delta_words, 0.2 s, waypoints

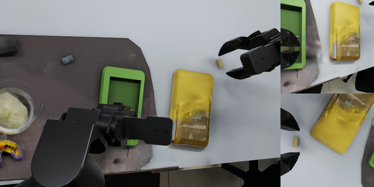R 458 805 114, -22 97 -10, -43 0 90, 46. L 196 791 -43, 50 87 -5, -10 0 -100, 8. Camera 858, 27 96 4, 96 -27 0

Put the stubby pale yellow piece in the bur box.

R right 0 tipaway 0 open 1 L right 1 down 1 near 3 tipaway 0 close 8
